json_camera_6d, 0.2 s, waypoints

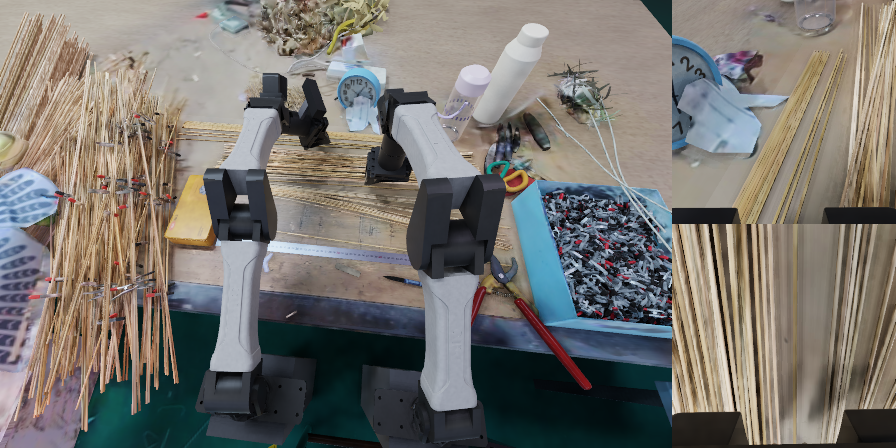R 82 -118 695, 1 35 94, -7 94 -35, 19. L -30 -242 763, 80 -8 59, 29 91 -28, 13. Camera 598, 0 -46 -89
{"right": {"position": [0.082, -0.118, 0.695], "rotation": [0.997, 0.066, -0.036, -0.074, 0.935, -0.346], "gripper": 0.019}, "left": {"position": [-0.030, -0.242, 0.763], "rotation": [0.519, -0.396, -0.757, 0.294, 0.915, -0.276], "gripper": 0.013}}

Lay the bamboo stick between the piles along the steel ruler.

{"right": {"position": [0.083, -0.108, 0.708], "rotation": [0.997, 0.064, -0.039, -0.074, 0.926, -0.371], "gripper": 0.020}, "left": {"position": [-0.030, -0.233, 0.772], "rotation": [0.518, -0.415, -0.748, 0.293, 0.908, -0.301], "gripper": 0.013}}
